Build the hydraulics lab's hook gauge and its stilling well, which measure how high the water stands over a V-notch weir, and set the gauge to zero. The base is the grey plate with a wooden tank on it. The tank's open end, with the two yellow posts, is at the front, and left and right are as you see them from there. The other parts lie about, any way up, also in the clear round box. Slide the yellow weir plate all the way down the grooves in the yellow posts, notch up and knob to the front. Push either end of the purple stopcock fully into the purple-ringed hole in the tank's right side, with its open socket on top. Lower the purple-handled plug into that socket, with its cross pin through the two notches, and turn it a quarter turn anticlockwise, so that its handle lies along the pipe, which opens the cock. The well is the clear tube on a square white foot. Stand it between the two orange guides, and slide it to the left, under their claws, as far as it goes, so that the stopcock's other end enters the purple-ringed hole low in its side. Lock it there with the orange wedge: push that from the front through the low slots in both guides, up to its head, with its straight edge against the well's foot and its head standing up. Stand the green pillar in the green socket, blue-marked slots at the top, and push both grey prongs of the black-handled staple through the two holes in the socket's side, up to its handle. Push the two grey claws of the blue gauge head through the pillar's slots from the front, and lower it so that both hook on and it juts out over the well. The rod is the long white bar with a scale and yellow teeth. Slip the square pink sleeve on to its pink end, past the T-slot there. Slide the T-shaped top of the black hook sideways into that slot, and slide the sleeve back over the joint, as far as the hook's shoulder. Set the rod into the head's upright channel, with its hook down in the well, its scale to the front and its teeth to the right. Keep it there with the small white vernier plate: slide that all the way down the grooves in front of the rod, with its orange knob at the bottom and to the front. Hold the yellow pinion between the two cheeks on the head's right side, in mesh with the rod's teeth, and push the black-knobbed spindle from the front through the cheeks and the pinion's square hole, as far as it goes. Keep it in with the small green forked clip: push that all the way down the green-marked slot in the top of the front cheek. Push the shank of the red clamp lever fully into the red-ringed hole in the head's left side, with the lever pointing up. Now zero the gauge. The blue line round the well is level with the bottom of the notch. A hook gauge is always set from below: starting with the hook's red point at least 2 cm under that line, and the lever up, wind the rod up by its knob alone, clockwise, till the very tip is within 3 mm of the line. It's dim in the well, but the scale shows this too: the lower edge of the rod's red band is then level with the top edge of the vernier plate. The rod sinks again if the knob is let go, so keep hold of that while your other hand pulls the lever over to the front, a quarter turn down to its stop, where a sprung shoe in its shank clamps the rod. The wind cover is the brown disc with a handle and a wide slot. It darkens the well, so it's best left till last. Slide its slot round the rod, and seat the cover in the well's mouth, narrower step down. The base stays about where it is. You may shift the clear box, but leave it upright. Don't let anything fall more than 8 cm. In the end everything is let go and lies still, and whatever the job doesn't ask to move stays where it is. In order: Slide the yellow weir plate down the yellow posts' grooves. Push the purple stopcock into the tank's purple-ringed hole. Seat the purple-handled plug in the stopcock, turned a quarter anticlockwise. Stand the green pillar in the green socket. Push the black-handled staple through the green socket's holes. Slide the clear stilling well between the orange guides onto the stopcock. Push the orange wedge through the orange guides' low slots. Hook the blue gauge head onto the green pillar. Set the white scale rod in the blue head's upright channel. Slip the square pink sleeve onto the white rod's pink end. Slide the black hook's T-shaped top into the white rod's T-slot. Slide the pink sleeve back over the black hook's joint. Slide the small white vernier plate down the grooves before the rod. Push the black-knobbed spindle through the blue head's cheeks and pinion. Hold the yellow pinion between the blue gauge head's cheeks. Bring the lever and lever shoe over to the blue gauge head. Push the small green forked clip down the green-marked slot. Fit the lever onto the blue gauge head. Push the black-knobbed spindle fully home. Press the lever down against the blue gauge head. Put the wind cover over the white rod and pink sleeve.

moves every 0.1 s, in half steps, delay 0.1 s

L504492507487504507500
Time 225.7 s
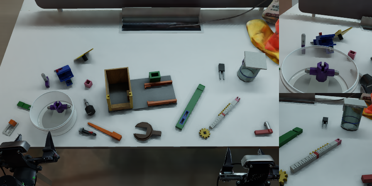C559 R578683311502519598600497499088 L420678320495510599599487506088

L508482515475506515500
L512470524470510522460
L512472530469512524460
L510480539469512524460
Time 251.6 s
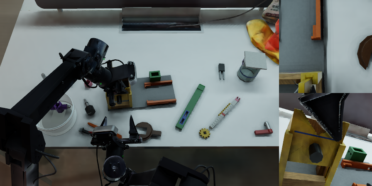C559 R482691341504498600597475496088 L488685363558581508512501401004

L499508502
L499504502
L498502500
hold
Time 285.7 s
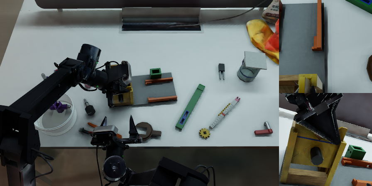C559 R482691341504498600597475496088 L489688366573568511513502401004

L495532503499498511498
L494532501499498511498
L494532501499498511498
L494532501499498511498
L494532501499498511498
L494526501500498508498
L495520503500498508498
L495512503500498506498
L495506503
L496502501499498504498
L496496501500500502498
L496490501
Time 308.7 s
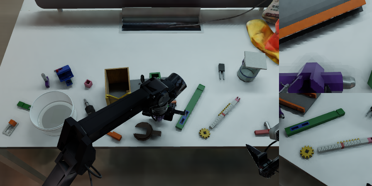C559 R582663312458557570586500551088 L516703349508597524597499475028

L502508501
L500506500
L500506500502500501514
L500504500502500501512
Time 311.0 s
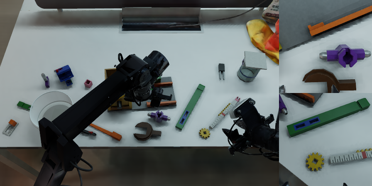C559 R568677327457572555582504557046 L503683351510597521596496473039

R450532538496504493500 L434478508490512494500
R476522527497506495500 L452484512495506497500
R471518524499508496500 L455488503495510497500
R457520525501508496500 L450488496493514496500
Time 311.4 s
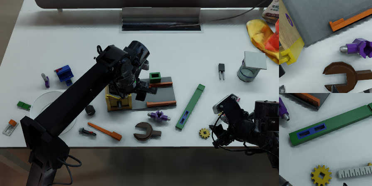C559 R560682332459574553582504557046 L493680353513598517595492469039

R441522529503506495500 L431480503494514491500
R469516522501508496500 L450486506497508495500
R468512519503508497500 L456490499497510495500
R453514518505508497500 L452490491494512491500
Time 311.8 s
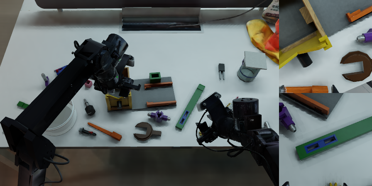C559 R550685335461575553582503557046 L482676354518597514593488465039

R437516520506506499500 L433482494495512489500
R465512517504508499500 L450486498498508492500
R464508513504510499500 L458490490498512492500
R451510510506510500500 L452490483497514488500
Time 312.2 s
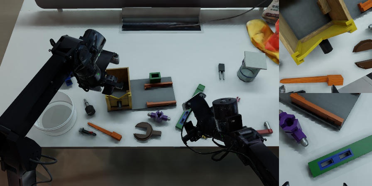C559 R540688337462575554583502556046 L471674354523597512590483461039

R434512508507508502500 L433484486500512485500
R463506509506508500500 L455488493502508491500
R469504508506508500500 L464490488503512489500
R464504505507508502500 L458490480502514485500
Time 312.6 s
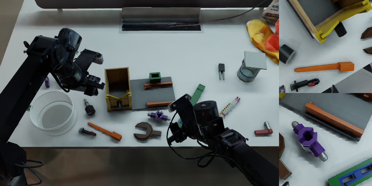C559 R530690337462573556584502555046 L460671352529595511587478456039

R451506500507506504500 L434484477504512483500
R472502503507508502500 L458490488503510489500
R494498508504508501500 L466492480507512488500
R506498509504508499500 L459492469508514483500
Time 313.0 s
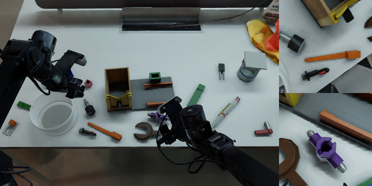C559 R523691337461572558584502554046 L450669349536592513583474452039

R506498507504506499500 L440484468512512482500
R506498507504504499500 L465490482509508487500
R506498507 L471492476513510486500
R503498505 L464492466516512483500
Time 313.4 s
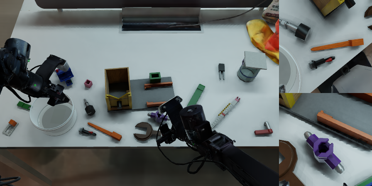C559 R523691337462571559585502553046 L440667344544588517579471446039

R503500503 L449486461520510482500
L452488458527512483500
L457490453530512482500
L470490464527510485500
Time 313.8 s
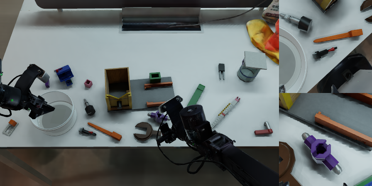C559 R524691338463571560585501552046 L430665335551582526575472440039

L474490463530510488500
L476492461534510489500
L482492470527506491500
L490494478527506493500
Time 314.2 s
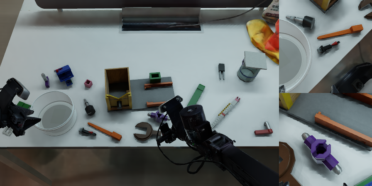C559 R524691338463571560585501552046 L423664327556573539572480434039

L492498477525504494500
L492496477525504494500
L496494484521504493500
L499496488519504495500
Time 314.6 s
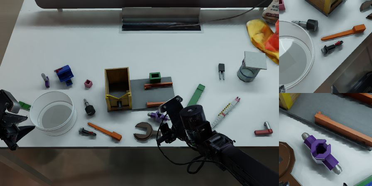C559 R524691338463571560585501552046 L420664322556567549572490431039

L499496490517502496500
L500496492516502496500
L500496492516502496500
L499496490516502496500
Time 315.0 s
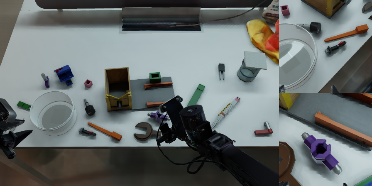C559 R524691338463571560585501552046 L419664320556563555572497430039

L499496490516502496500
L503496495511502493500
L506496500506502492500
L507494502504502493500
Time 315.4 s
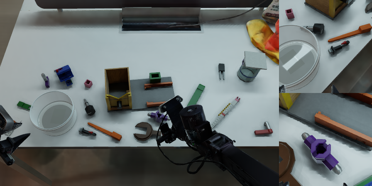C559 R524691338463571560585501552046 L418664318555559559572502430039

L507494502502502493500
L507494502502502493500
L507496504502502493500
L505496503500500494500
